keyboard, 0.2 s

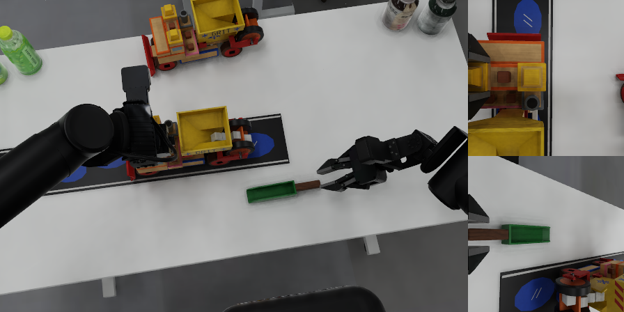R 199 1055 291, -77 63 -12, -17 -1 99, 26. L -160 969 325, -2 98 18, 99 0 14, 31. Camera 1113, 0 95 31, 100 0 0

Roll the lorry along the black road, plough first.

L> a13 s2 x5
